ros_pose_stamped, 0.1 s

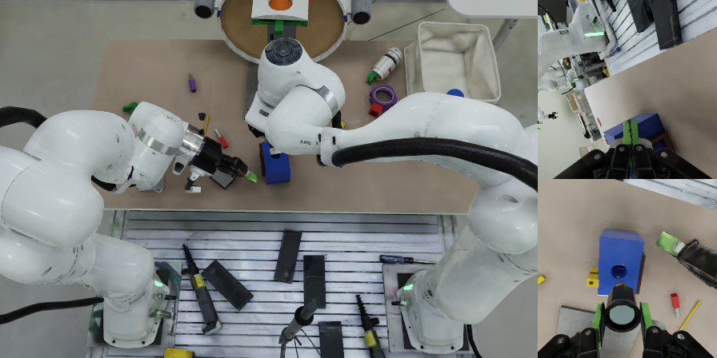R 336 27 169, 4 5 -100, -27 96 4, 38. L 267 86 62, -27 -82 -50, 32 42 -85, 0. Camera -245 18 1165, 42 2 -91, 2 -100 -1
right_pose: {position: {x: 0.3359, y: 0.0274, z: 0.1688}, orientation: {x: -0.138, y: 0.990, z: 0.024, w: 0.022}}
right_gripper: {position: 0.0383}
left_pose: {position: {x: 0.2669, y: 0.0859, z: 0.0620}, orientation: {x: -0.210, y: -0.841, z: 0.497, w: 0.034}}
left_gripper: {position: 0.0004}

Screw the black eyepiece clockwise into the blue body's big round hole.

right_pose: {position: {x: 0.3349, y: 0.0263, z: 0.1524}, orientation: {x: -0.164, y: 0.986, z: 0.010, w: 0.005}}
right_gripper: {position: 0.0002}
left_pose: {position: {x: 0.2699, y: 0.0841, z: 0.0524}, orientation: {x: -0.186, y: -0.855, z: 0.483, w: 0.043}}
left_gripper: {position: 0.0003}
